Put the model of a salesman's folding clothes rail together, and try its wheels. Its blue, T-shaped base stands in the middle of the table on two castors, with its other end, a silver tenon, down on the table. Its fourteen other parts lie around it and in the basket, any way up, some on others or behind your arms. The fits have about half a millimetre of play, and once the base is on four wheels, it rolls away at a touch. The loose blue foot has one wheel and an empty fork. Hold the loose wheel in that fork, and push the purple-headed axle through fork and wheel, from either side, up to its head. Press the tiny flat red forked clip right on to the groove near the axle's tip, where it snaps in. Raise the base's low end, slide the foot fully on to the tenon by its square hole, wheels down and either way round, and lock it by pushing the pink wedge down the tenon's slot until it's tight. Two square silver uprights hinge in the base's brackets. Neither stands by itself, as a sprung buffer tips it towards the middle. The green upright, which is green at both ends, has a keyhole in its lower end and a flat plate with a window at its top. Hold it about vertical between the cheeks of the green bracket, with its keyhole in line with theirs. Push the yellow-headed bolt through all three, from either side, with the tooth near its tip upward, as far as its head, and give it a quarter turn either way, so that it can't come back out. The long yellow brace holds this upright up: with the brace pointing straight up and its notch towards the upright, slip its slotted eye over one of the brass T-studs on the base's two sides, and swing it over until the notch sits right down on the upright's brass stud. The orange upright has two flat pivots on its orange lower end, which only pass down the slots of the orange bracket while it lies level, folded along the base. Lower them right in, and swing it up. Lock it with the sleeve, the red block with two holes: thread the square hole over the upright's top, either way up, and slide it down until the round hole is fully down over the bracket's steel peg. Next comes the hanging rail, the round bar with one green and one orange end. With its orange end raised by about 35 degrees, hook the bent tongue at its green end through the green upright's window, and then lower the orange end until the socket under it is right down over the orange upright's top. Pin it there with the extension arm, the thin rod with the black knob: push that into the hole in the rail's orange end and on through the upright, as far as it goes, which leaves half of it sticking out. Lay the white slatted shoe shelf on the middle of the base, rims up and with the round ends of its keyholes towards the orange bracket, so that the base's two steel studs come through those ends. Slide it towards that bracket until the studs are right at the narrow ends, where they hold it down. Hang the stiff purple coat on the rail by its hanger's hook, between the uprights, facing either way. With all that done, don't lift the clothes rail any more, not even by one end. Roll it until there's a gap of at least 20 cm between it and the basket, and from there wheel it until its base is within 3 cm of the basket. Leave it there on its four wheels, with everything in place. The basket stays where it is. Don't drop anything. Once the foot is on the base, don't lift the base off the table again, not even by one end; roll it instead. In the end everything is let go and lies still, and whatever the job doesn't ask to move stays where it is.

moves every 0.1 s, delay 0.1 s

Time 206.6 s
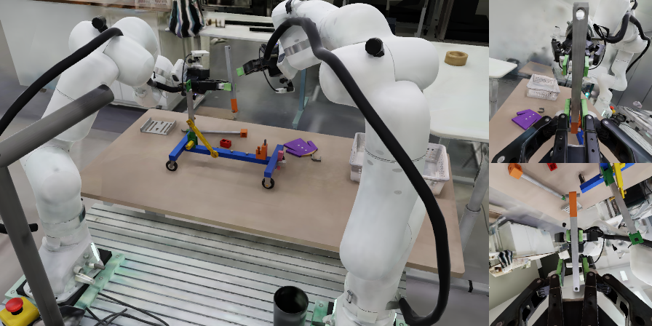C534 R499637584425551542441477423030e565579443 L493650584583485447445472421014e417600521

L505500499500502497490
L505499499501502497490
L506499498500502497490
L504501499
